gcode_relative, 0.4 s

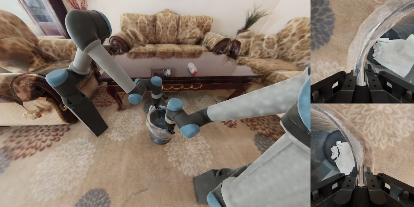R 143 -176 349, 4 4 -100, -66 -75 -5, 6. L 290 -13 347, -3 -4 -100, -66 -75 5, 5. Camera -204 -239 957, 64 31 -70, 45 -89 1

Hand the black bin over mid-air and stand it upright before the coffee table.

T1 G91 G1 X-1.0 Y-0.5 Z-0.1 A0.0 B0.0 C-0.2 S0.3
T2 G91 G1 X-0.3 Y0.0 Z12.3 A0.0 B0.0 C0.0 S44.6
